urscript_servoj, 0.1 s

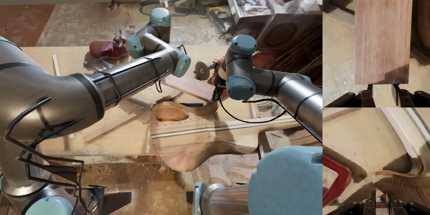R joints 79 -87 122 -124 -91 -74, 459 -267 98, -1 -2 -100, -89 46 0, 20. L joints 51 -59 85 -116 -90 -105, 602 -11 90, -1 0 -100, -91 41 1, 35. Camera 77 1 757, 45 -2 -90, -1 -100 1
servoj([1.3836, -1.5190, 2.1206, -2.1656, -1.5911, -1.2832]) # right
rq_move(196) # right
servoj([0.8884, -1.0344, 1.4876, -2.0205, -1.5794, -1.8278]) # left
rq_move(153) # left

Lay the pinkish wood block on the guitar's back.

servoj([1.3772, -1.5445, 2.1482, -2.1704, -1.5907, -1.3332]) # right
rq_move(198) # right
servoj([0.8689, -1.0798, 1.5561, -2.0497, -1.5862, -1.8820]) # left
